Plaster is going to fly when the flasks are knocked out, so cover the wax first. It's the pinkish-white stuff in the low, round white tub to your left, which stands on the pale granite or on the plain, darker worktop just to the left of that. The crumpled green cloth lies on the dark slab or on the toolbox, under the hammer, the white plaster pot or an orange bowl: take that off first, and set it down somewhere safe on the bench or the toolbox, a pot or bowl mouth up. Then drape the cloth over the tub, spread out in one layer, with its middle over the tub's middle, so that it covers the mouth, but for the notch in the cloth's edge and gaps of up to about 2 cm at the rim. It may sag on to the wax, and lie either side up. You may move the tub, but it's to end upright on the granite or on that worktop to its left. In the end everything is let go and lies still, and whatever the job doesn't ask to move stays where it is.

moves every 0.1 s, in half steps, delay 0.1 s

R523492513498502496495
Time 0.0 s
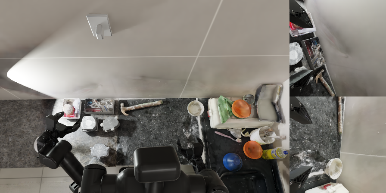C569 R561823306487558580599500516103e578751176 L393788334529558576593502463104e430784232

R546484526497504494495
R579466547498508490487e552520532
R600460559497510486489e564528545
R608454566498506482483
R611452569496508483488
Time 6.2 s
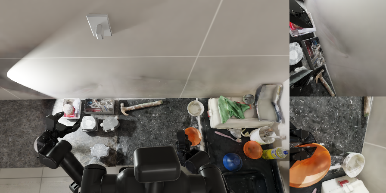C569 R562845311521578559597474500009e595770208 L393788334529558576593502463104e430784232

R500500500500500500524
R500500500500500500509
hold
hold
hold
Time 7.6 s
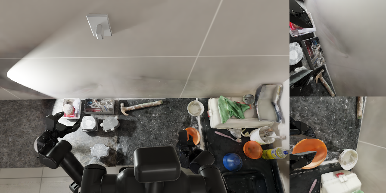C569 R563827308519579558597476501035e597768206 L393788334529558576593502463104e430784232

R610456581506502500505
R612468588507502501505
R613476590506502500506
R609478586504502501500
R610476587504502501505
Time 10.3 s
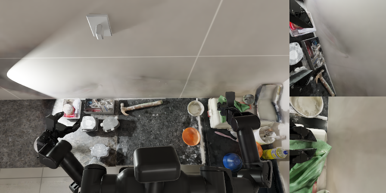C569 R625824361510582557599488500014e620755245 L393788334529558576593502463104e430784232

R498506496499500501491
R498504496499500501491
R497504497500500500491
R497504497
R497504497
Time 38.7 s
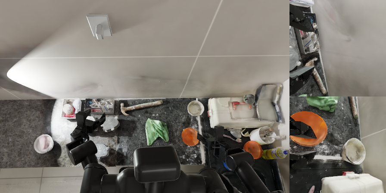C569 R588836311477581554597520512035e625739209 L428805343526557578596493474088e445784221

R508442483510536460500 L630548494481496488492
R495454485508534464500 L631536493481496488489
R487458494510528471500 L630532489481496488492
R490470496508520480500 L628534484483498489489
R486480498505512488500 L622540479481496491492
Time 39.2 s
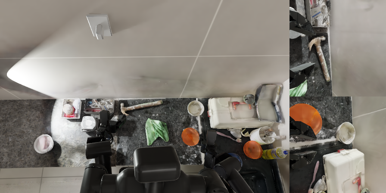C569 R593823308518578560598488485035e618742199 L456816341527567570596481481075e448784220

R492490500503506494500 L613554471477494495489
R492498500 L606562467475492501492
L599570463473492505489
L594576459473492508493
L582574461476494508491
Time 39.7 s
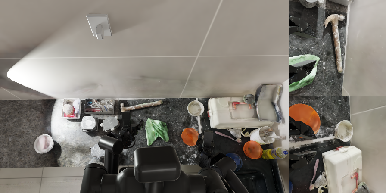C569 R591821307526575560596483479035e616746199 L484830334523579557597477494061e450784223

L573566464478496507494
L553546475483496504494
L539532484490498502500
L518514495
L508504497
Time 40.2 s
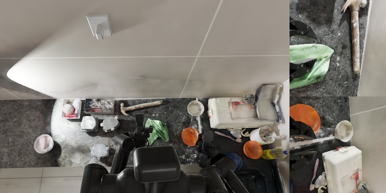C569 R591821307526575560596483479035e615746199 L500845326515589543598482502051e452785229

hold
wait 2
L503522506494500503500
L506542511489500509500
L506544517489500509493
L508538518492500506493
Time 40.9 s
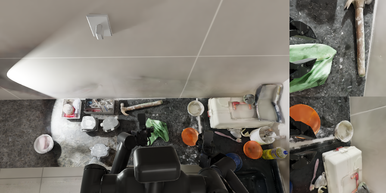C569 R591821307526575560596484479035e615746199 L501850326512591539599485503051e453786233

L505532515496500504495e482502538
L505526513e473500530
L495516509500500503460
L496504504500500500460
L500500500500500500466
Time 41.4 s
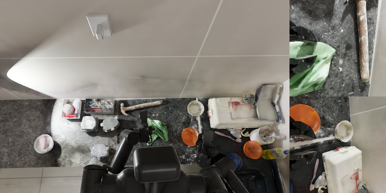C569 R591821307526575560596484479035e615746199 L502857329510593536599488505026e450786241

L498504496500502500483
L497504494500502500492
L496504496499500501492
L497504497499500501492
L498504496
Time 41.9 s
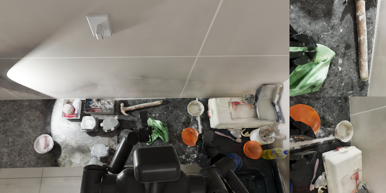C569 R591821307526575560596484479035e615746199 L502857329510593536599487504009e449786241

L499504499
L499504499
L499504499
L499502499
L499502499
L499504499
L499504499
L499502499
L499502499
L499504499
L499504499
L499502499
L501472499508504497492
L507440498515506492492
L514398502523510486492
L519372503529514483492e430494476
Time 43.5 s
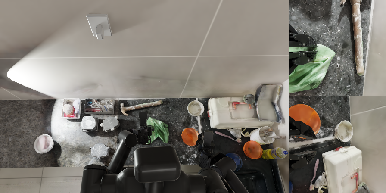C569 R591821307526575560596484479035e615746199 L503849329514590542599484500009e446786238

L517362505533514482492e421492482
L513364504535516486492
L509362502535516483492
L500360506536516481492
L456382519532508491492
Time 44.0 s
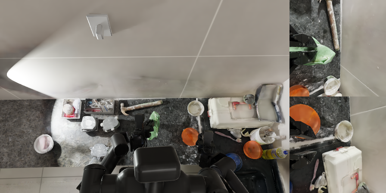C569 R591821307526575560596484479035e615746199 L507815330535570562594471480009e429783232

L419402529527498500492
L391434539519492506492
L380458539513488509492e451476480
L370468541513486512492e455474472
L370470538515488511492
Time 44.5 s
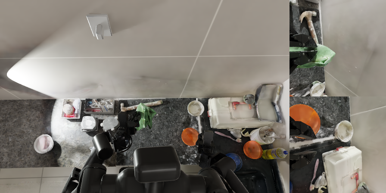C569 R591821307526575560596484479035e615746199 L487798337532559574595477478009e415778229

L367474533513488512492
L367480524510486512492
L368482514508484512492e470466456
L364488506505484513492e481470456
L365490499503484511492
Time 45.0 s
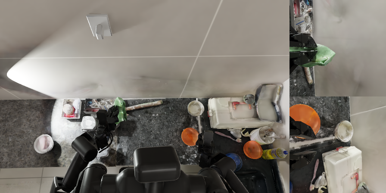C569 R591821307526575560596484479035e615746199 L453793345517554582599488488009e403768221

L362494493502482513492
L365498482502480513492
L366498475502482513492
L369502462501482511492
L368502455499480513492e523480440
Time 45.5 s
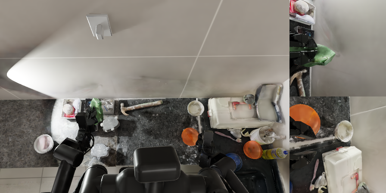C569 R591821307526575560596484479035e615746199 L415791342496553585600501504009e400759206

L374504445498480511492e530482441
L377502442499480510492
L382514433498482511492
L385526427496482510492
L397546422492484503492e536486457
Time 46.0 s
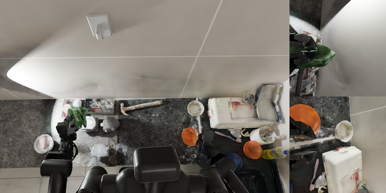C569 R591821307526575560596484479035e615746199 L383793328477552582597512520009e405753192

L406560419489486498492e533492467
L416572420487486496492
L423578421489488498492
L435574429490490496492
L443570435490490496492
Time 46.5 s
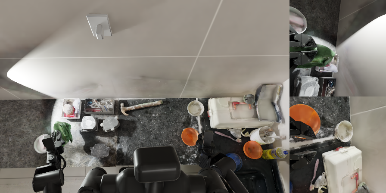C569 R591821307526575560596484479035e615746199 L361809309469560573595514529009e411750185

L460548455493494499492e513510498
L475534471496496499492e511510499
L488512492
hold
L503496506
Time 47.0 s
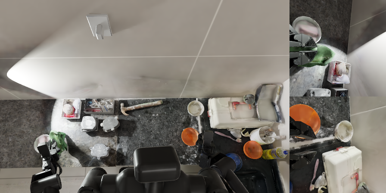C569 R591821307526575560596484479035e615746199 L352820299466565568593515533009e413750184

L503496506
L503496506
L504496504
L503498503
hold
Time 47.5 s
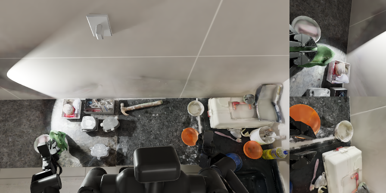C569 R591821307526575560596484479035e615746199 L352819300466564569593514533009e413750184

hold
hold
hold
L477504498500500497492
L453508495498500496492
L432506495497498497492
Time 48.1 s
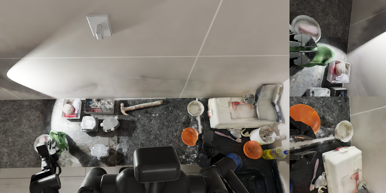C569 R591821307526575560596484479035e615746199 L352820300467564569594513532009e412750184

L429506497497498497492
L428508499496498496492
L428510499
L428512502493500496492
L429518500488498492492
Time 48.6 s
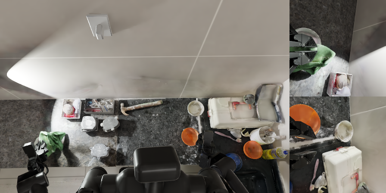C569 R591821307526575560596484479035e615746199 L335823298469568567594510533009e404750191

L429518506487498491492e452500559
L431520507485498492492e452500564
L434524513485498492492
L441532514484500491492
L447542511477498487492
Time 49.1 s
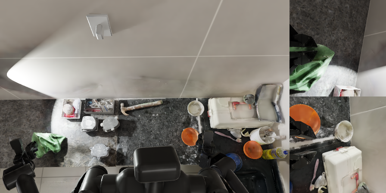C569 R591821307526575560596484479035e615746199 L318831298476579556594505533009e390748208

L452546513471498484492
L463532520477500487492
L467520521484500491492
L481508515491500495492
L489496512
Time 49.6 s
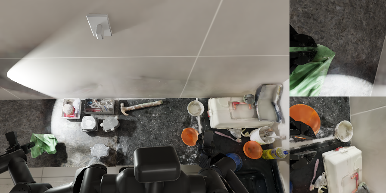C569 R591821307526575560596484479035e615746199 L309842299486591539595500533009e381744232

L497498503
hold
hold
L497498497
hold
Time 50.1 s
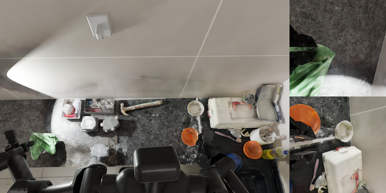C569 R591821307526575560596484479035e615746199 L309842300487591539594500533009e380743235

hold
hold
hold
L499500499501500501518
L500500500501500501518
L503502500500500500515
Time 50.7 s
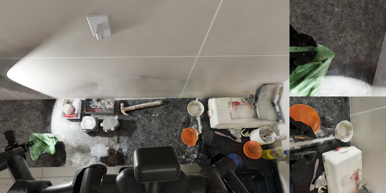C569 R591821307526575560596484479035e615746199 L308842300486591538594501533016e380743234

L504502501500500500506
hold
hold
hold
hold
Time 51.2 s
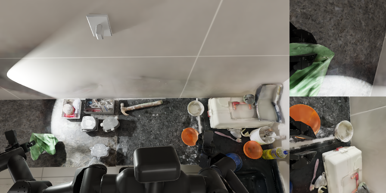C569 R591821307526575560596484479035e615746199 L309842300486591538594501533025e380743232

L500470500502500504510
L501440501503500508510
L532416494506502514525
L566410484508504518520
L580424475506504517526
L580440478505502515517
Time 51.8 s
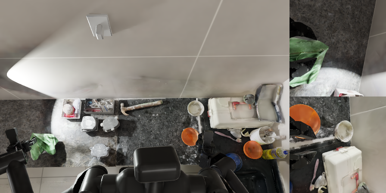C569 R591821307526575560596484479035e615746199 L317824301476587544594509532051e383742215

L562458489505502510516e543526444
L545470495505502507509e532524465
L521484500503500503505
L507494501
hold
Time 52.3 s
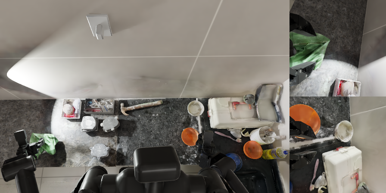C569 R591821307526575560596484479035e615746199 L329815299471584547594515532069e391746203

hold
hold
hold
hold
hold
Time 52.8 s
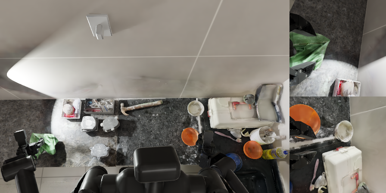C569 R591821307526575560596484479035e615746199 L328815299471584547594515532069e391746203

hold
hold
hold
hold
hold
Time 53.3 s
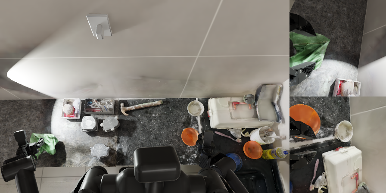C569 R591821307526575560596484479035e615746199 L328815299471584547594515532069e391746203

hold
hold
hold
hold
hold
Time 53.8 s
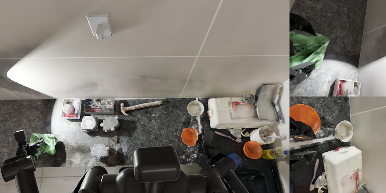C569 R591821307526575560596484479035e615746199 L328815299471584547594515532069e391746203

done
